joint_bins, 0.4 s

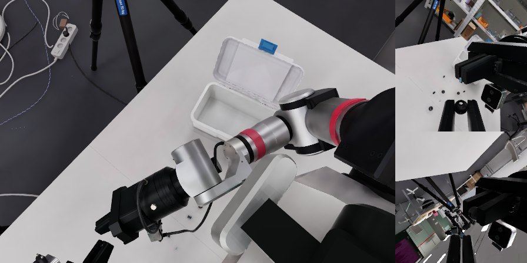R joints -37 -24 52 -112 161 -31 -45, 309 147 299, 41 85 -33, -61 52 59, 2. L joints -1 35 10 -102 -69 -74 -42, 278 183 272, 27 -92 -30, -68 -40 61, 14. Camera 151 19 940, 19 -24 -95, -78 -62 0

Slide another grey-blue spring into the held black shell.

137 145 125 131 132 122 115 2 128 128 128 128 128 128 128 0
